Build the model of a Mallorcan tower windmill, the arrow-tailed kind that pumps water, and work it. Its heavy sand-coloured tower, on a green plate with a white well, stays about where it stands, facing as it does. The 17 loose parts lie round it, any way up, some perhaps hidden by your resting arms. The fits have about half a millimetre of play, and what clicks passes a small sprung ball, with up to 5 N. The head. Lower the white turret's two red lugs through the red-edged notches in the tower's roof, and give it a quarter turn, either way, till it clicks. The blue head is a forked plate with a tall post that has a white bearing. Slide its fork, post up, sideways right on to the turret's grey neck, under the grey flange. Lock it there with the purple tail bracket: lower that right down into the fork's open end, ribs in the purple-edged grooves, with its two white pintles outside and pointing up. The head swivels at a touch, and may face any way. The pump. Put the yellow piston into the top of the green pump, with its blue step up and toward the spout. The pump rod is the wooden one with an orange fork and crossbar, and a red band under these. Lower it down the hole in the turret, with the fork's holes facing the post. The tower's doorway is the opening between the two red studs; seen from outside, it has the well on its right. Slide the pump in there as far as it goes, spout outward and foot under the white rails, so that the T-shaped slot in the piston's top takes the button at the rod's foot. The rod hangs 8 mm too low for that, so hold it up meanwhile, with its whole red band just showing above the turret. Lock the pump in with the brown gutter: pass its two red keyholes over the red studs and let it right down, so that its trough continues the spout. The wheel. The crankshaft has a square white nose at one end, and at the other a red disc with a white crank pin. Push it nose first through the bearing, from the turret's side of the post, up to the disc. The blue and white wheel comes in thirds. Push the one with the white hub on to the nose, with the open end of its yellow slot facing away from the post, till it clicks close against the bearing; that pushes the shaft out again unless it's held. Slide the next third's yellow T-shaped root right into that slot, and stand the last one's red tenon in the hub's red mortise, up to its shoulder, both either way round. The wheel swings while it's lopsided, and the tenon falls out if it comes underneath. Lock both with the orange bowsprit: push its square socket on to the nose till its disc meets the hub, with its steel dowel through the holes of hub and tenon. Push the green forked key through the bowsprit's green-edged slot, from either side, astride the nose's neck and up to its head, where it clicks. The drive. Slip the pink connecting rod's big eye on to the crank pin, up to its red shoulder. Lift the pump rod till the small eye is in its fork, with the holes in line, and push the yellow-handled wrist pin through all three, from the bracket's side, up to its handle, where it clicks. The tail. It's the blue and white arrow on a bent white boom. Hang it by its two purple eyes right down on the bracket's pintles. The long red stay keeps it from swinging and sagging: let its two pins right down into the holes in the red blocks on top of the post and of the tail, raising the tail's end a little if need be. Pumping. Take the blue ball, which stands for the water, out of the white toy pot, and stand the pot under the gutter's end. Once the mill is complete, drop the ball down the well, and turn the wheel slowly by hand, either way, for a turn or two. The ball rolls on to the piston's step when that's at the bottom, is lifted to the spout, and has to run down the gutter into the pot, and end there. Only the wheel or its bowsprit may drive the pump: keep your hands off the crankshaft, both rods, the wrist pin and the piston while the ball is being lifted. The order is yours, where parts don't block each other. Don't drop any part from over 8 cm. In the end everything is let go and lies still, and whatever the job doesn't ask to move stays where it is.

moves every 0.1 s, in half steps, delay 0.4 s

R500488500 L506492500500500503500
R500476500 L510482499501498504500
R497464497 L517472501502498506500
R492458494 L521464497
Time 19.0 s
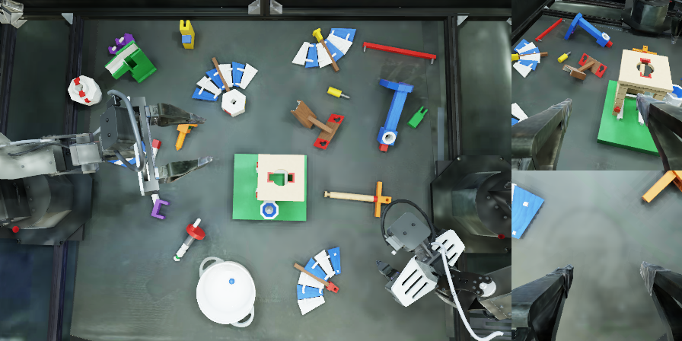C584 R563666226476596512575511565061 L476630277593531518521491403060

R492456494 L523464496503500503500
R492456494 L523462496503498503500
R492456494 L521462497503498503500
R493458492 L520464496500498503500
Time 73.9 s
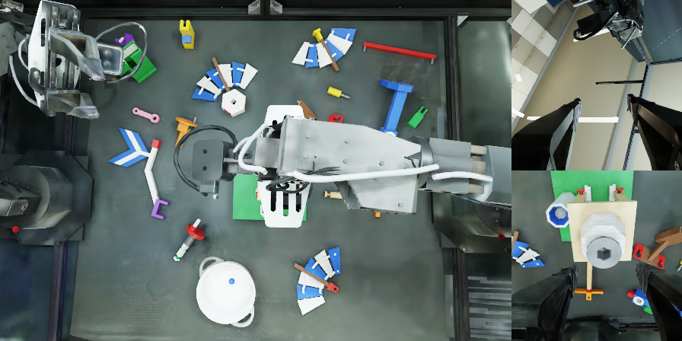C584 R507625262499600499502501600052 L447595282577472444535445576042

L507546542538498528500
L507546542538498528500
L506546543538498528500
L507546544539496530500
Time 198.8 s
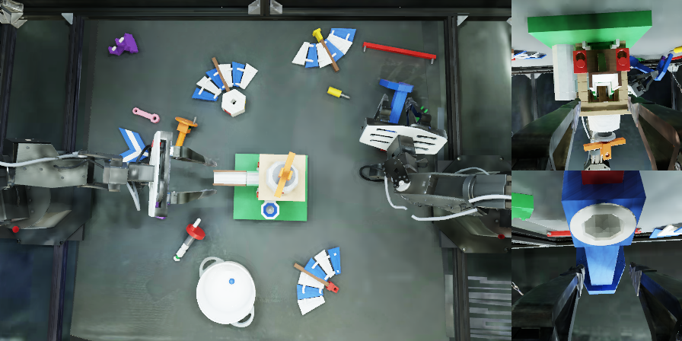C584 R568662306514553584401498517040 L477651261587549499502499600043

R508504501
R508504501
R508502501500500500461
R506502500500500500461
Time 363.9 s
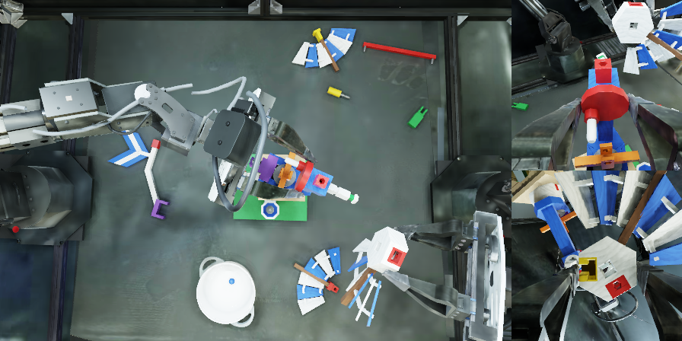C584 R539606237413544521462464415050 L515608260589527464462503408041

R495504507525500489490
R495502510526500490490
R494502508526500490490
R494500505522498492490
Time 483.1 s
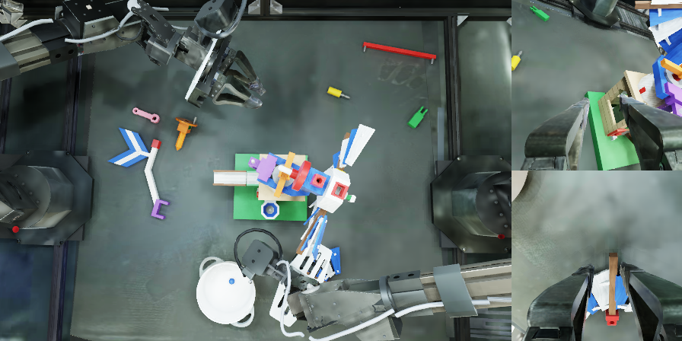C584 R516671215495600499552503586023 L499633296585536462482451415027

R512526508
R512524508
R512524508
R512524508
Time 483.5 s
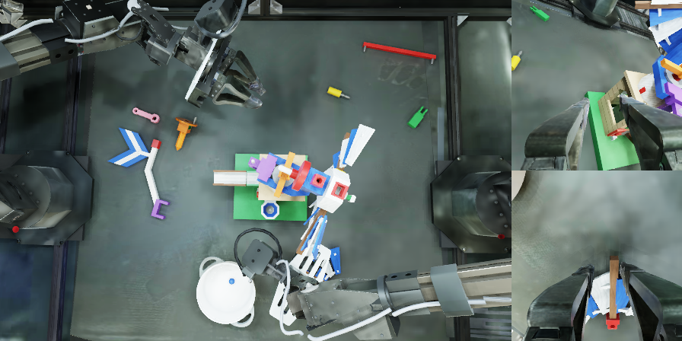C584 R516672215495600499552503586023 L499633296585536462482451415027

R512522508503500495484
R508514506500500497484
R505508503500500497492
R504508502
R504506502
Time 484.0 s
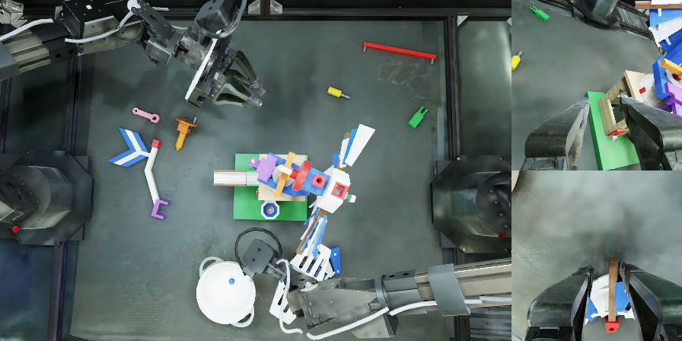C584 R517674216497600500552502586015 L499633296585536462482451415027

R504506502
R504506502502498499493
R503504500502498499493
R501504502500500500493
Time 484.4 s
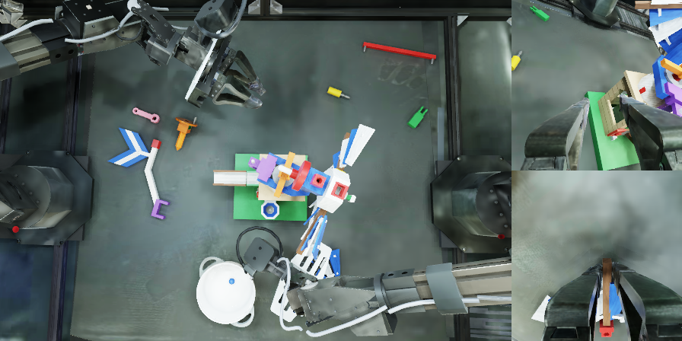C584 R517674216497600500552502585008 L499633296585536462482451415027

R501504502
R503504503
R503506503
R503504500
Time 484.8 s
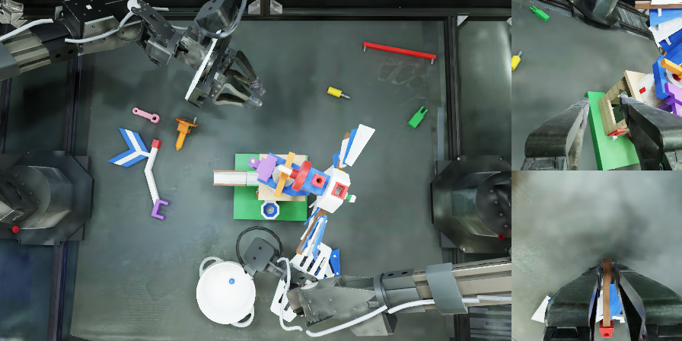C584 R517674216497600500552502585008 L499633296585536462482451415027

R501504502
R503504500
R501504502
R503504500
R501504502
R503504500
R503506503
R504506502
R504504502
R501504502
R503504503
R503504503
R503492503
R503480500
R503478500
R500468500
R493454498
R492446497
R486438496498500507493
R486446496498500507493
R485458495497500508493
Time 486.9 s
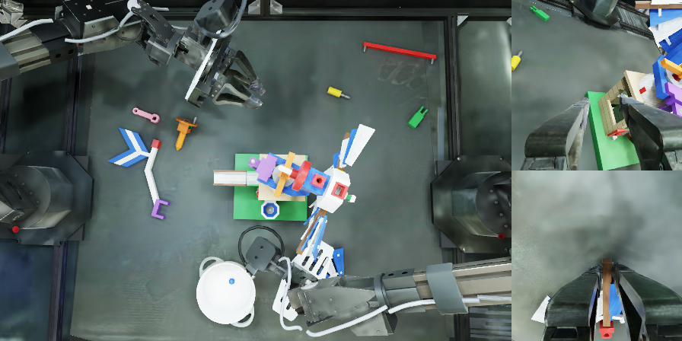C584 R520673217501600501552498585008 L499633296585536462482451415027

R485468495497500508493
R485472495497500508493
R485472495497500508493
R486472493497500508493
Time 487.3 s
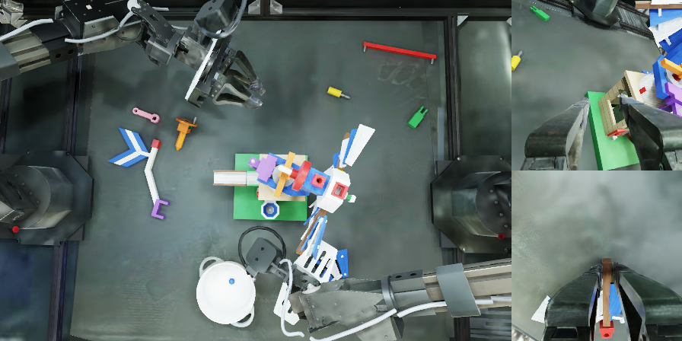C584 R520669217502600502552498585008 L499633296585536462482451415027

R485472495497500508493
R489480496498500507493
R493488498
R496494498
hold
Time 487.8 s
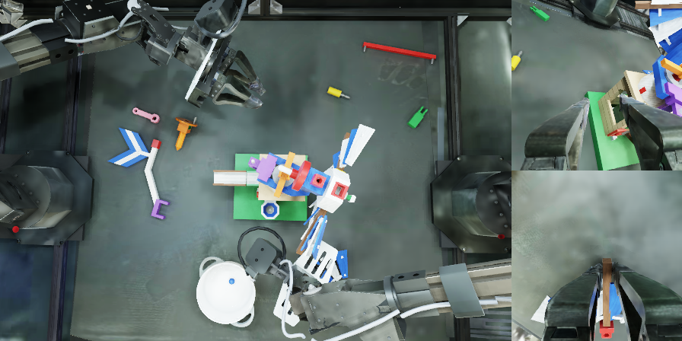C584 R519667216500600501552499585008 L499633296585536462482451415027

hold
hold
hold
hold
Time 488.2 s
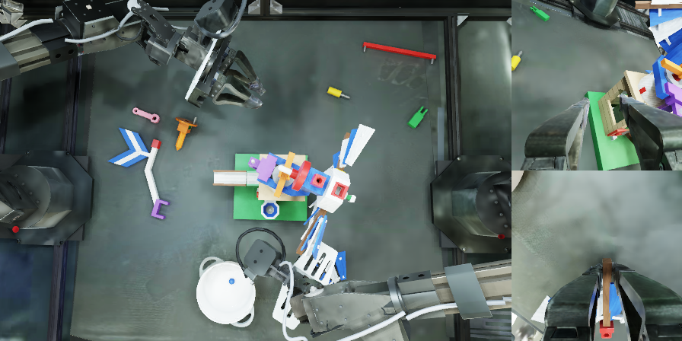C584 R518665216498600500552501585007 L499633296585536462482451415027

hold
R503494500503498500493
R511478498508494503493
R522454492516490510493
R535430485524486516493
R548412485532482522493
R554396492536482529493
R554380501537484539493
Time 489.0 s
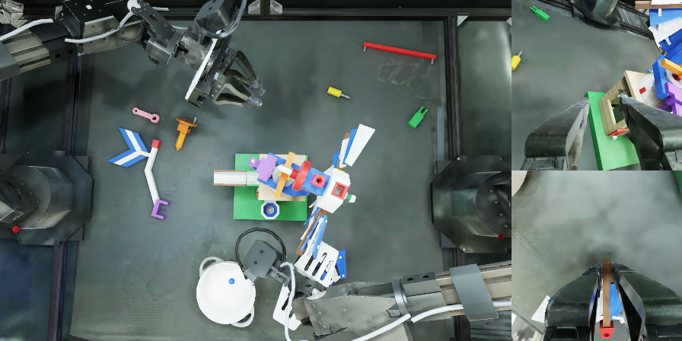C584 R518662217495600503551500586007 L499633296585536462482451415027

R550368509536488548493
R548362516532492555493
R545362519526494557493
R541368523519498558493
